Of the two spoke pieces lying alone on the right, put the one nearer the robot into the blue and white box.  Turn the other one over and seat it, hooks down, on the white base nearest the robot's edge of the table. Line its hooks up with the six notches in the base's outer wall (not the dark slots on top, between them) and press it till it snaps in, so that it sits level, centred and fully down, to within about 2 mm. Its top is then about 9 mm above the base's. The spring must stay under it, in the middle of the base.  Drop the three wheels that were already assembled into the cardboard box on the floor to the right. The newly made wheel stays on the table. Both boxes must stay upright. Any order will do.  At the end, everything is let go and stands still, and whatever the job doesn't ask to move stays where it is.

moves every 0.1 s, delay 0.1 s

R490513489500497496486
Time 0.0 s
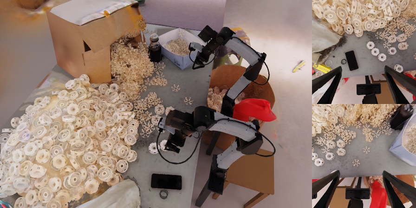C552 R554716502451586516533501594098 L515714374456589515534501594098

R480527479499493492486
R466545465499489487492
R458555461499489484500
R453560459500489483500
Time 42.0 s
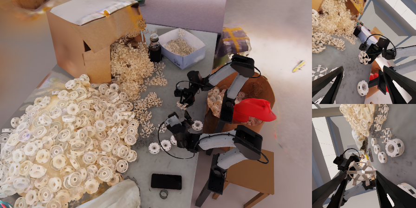C552 R536748442446512417519598502063 L535741427506509599579439501091

R533464470496476517490 L542488508514527514500
R521474484499485514490 L527486502510517512500
R513482491500491511490 L517490500506510509500
R508487495501495509490 L510496498503506505500
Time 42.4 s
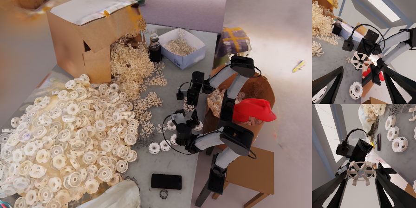C552 R544741435461503408510599499063 L544738429525500597583448478091

R506490496501497508490 L507499499502504502500
R505490496501497507490 L506500499501503502500
R504491496501498507490 L505501499
R503492497501498506490 L504502500
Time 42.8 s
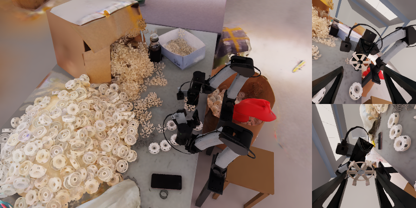C552 R545740434463502407508600499063 L545737428527499596583450476091

R502494498501499505490 L503502500
R501495499501500504490 L502501500
R501496500
hold
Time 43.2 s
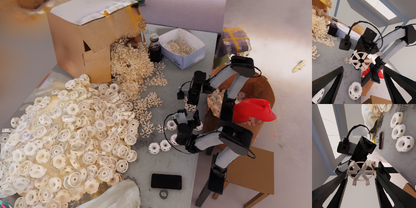C552 R545738433464501407504600500063 L546738428528499596583450475091

hold
R499502501
hold
hold
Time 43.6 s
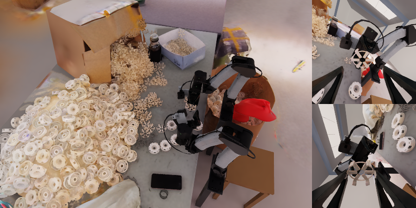C552 R545738433464501407502600500063 L546738428528499596583450475091

hold
hold
hold
hold
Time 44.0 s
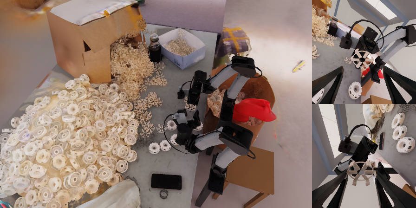C552 R545738433464501407502600501063 L546738428528499596583450475091

hold
hold
L500500508500501501500
L501501516501502502500
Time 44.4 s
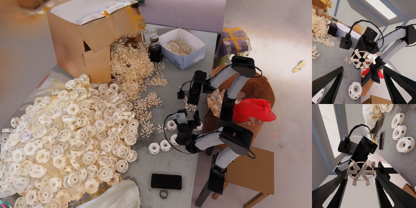C552 R545738433464501407502600501063 L546738429529499596583450474091

L502500520
L498500522
L495497518501498503500
L493496516501497503500
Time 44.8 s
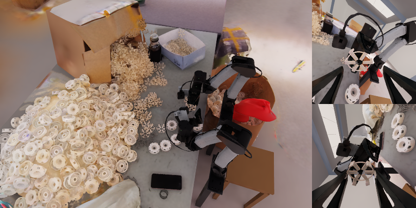C552 R545738433464501407503600500063 L550739434534500594582450471091

L491496511501497502500
L491498507501497501500
L491499505
L492499505
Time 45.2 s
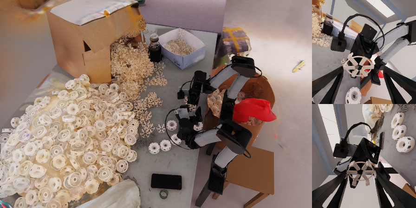C552 R545738433464501407503600500063 L550738435532500595583452471091

L493498504
L493498504
L494498503
L496497503
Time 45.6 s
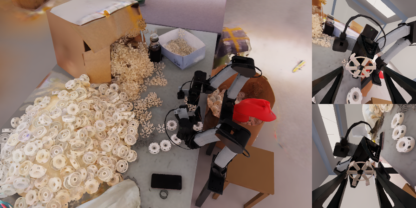C552 R545738433464501407503600500063 L549739436531499595583452472091

L498498501
hold
hold
hold
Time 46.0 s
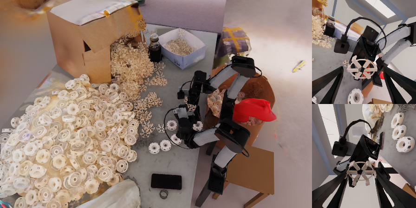C552 R545738433464501407503600500063 L548738436531499595583452472091

hold
L500501500499500500460
L500500500499500500460
L500501500499500500477
L501500500500500500488
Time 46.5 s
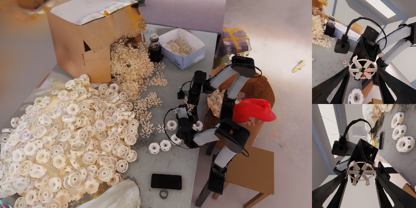C552 R545738433464501407503600500063 L547738437531499595583452473062

L501500499500500500488
L501500499500500500488
R500500500500500499523
R500500499500500499523
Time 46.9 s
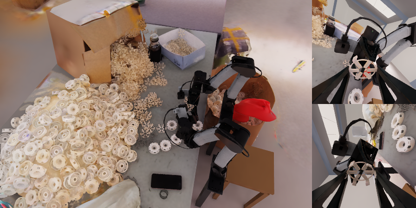C552 R545739433464502407503600500067 L547738437531499595583452473062

R500499500500500500517
hold
R500498500
R500498499
